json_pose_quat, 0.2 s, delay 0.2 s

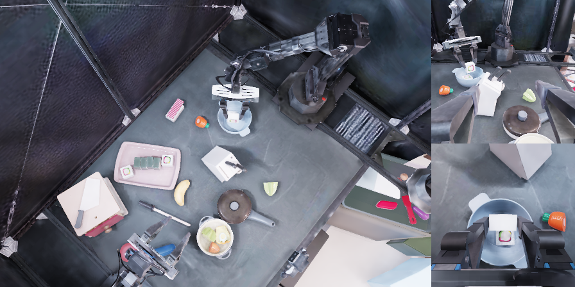R 137 -218 101, -26 34 -90, 81 59 -1, 36. L 7 173 281, 2 -100 -1, -100 -2 9, 59. Camera -121 151 1301, 19 -21 -96, -75 -66 -1
{"right": {"position": [0.137, -0.218, 0.101], "rotation": [0.198, -0.443, -0.869, -0.096], "gripper": 0.036}, "left": {"position": [0.007, 0.173, 0.281], "rotation": [0.515, 0.528, -0.473, 0.482], "gripper": 0.059}}

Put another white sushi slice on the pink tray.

{"right": {"position": [0.140, -0.213, 0.102], "rotation": [0.188, -0.434, -0.876, -0.091], "gripper": 0.018}, "left": {"rotation": [0.515, 0.528, -0.472, 0.482]}}
